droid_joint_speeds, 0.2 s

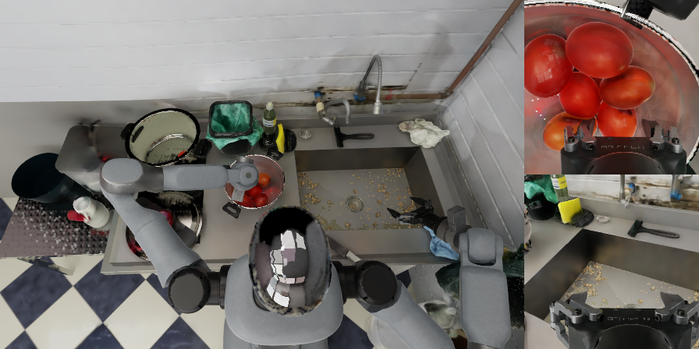R joints -143 47 110 122 55 -32 -49, 299 -450 168, 73 34 -60, 40 -92 -4, 102. L joints 141 50 -92 -118 30 -16 67, 472 111 63, 42 2 -91, 22 97 13, 68. Camera -119 42 1150, 49 0 -87, -3 -100 -1

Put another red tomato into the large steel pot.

[0.00, 0.00, 0.00, 0.00, 0.00, 0.00, 0.00, 0.00, 0.01, 0.01, 0.03, 0.02, 0.03, 0.01, -0.03, 0.34]
